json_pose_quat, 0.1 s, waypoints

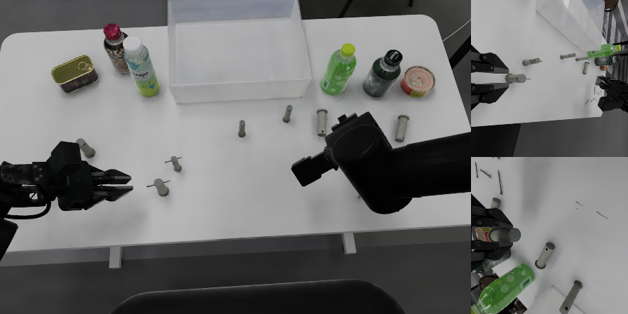R 518 -248 83, 55 -25 -80, 76 55 35, 20. L 381 240 104, 22 -74 -64, -96 -29 0, 16. Camera 143 11 846, 38 0 -93, 1 -100 0
{"right": {"position": [0.518, -0.248, 0.083], "rotation": [0.316, 0.473, 0.822, 0.030], "gripper": 0.020}, "left": {"position": [0.381, 0.240, 0.104], "rotation": [0.255, 0.726, -0.540, 0.342], "gripper": 0.016}}

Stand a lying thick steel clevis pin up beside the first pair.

{"right": {"position": [0.487, -0.159, 0.085], "rotation": [0.288, 0.646, 0.679, 0.197], "gripper": 0.000}, "left": {"rotation": [0.253, 0.727, -0.538, 0.343], "gripper": 0.017}}
